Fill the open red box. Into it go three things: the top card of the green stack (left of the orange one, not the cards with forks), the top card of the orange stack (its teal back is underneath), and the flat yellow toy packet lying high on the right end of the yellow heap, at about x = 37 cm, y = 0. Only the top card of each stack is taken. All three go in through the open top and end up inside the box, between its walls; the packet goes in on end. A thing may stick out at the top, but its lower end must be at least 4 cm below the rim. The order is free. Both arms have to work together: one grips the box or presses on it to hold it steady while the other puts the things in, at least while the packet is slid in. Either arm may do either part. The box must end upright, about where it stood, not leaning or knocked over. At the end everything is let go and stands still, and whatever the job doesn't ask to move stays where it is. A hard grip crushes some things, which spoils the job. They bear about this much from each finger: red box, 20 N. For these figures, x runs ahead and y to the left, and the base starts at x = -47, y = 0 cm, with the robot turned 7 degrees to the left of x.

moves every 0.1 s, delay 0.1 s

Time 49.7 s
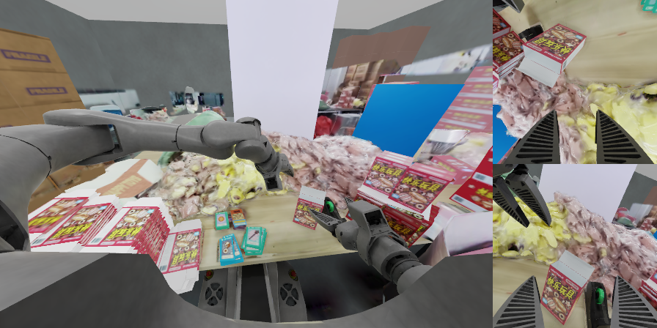C529 R574597342502533594595470509119e546563180 L542589379546569555412541522060e419515323 E500530

B514518487
B514518487
B514518487
B514518488
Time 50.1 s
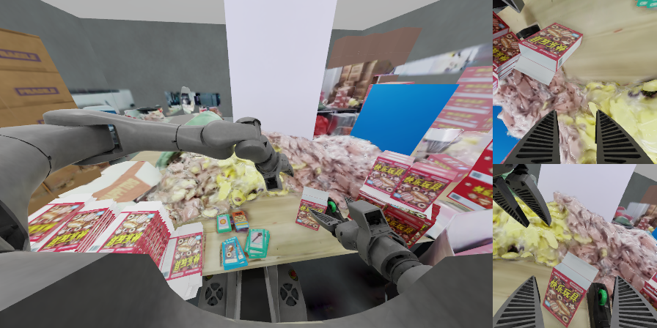C530 R570597343501533594595470510119e543563180 L538589379546569555412541522060e415514322 E500530

B510515491
B507511495
B505507498
B503504498
